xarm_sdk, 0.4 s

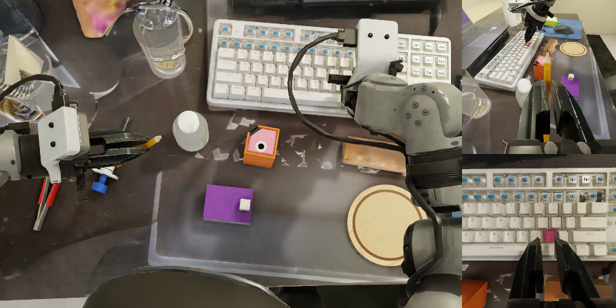R 378 -138 60, 47 3 -88, 5 -100 0, 15. L 230 126 151, 30 -90 -30, -95 -32 -1, 7. Camera 100 0 729, 23 3 -97, 14 -99 0
right.set_servo_cartesian([377.5, -137.6, 59.8, -179.8, -27.8, 3.1])
right.set_gripper_position(164)
left.set_servo_cartesian([229.8, 126.4, 151.4, -177.5, -72.5, -74.0])
left.set_gripper_position(72)

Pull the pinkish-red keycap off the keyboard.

right.set_servo_cartesian([381.3, -137.8, 52.6, -179.7, -28.0, 2.9])
right.set_gripper_position(154)
left.set_servo_cartesian([229.8, 126.3, 151.3, -177.7, -72.5, -74.0])
left.set_gripper_position(0)
